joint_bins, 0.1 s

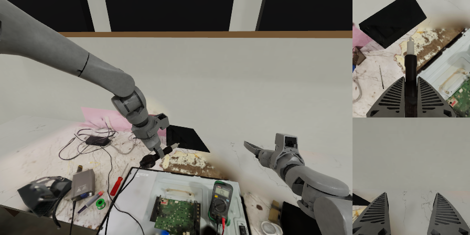R joints -70 2 15 -155 6 -67 -2, 529 -356 204, 91 -19 -38, -21 -98 0, 119. L joints -80 30 145 -109 -118 34 7, 542 99 142, 30 -18 -94, -77 -63 -12, 31. Base. Camera 44 23 627, 87 -1 -50, -1 -100 0

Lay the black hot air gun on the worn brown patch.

128 128 128 128 128 128 128 253 137 116 131 146 141 119 110 0 128 128 128
